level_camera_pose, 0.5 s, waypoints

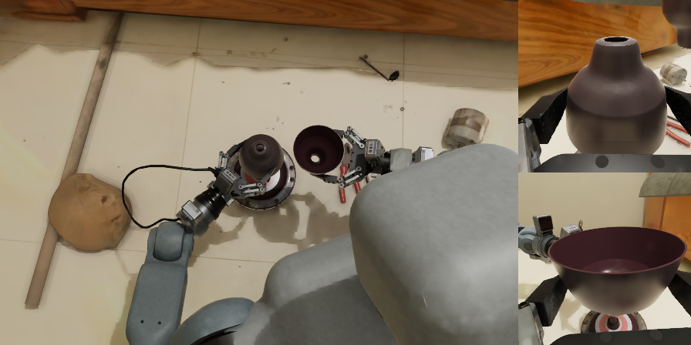R 120 1037 308, -98 11 18, 18 0 98, 94. L 2 1109 330, 67 11 73, 74 -1 -67, 92. Camera 1364, 0 97 25, 100 0 0
R530759327402511518518500598094 L501777332567511573574499433092

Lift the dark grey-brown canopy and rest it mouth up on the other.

R530759327402511518518500598078 L501783333567511573574499432078
